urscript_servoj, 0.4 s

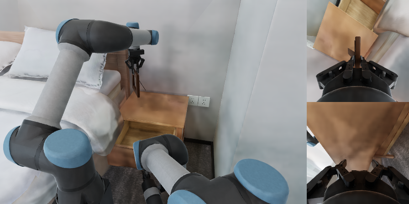R joints -146 24 76 -287 -92 86, 391 160 338, 85 52 11, 13 0 -99, 85. L joints -184 -40 51 -101 -90 145, 818 320 727, 0 -1 -100, -52 86 -1, 18. Camera -355 -80 1202, 84 20 -50, 23 -97 0
servoj([-2.5551, 0.4198, 1.3279, -5.0030, -1.6059, 1.4985]) # right
rq_move(0) # right
servoj([-3.2187, -0.7046, 0.8914, -1.7630, -1.5790, 2.5225]) # left
rq_move(200) # left

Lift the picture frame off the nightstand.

servoj([-2.5455, 0.4252, 1.3335, -5.0152, -1.6094, 1.4969]) # right
servoj([-3.2310, -0.7332, 0.9235, -1.7633, -1.5708, 2.5450]) # left
rq_move(254) # left
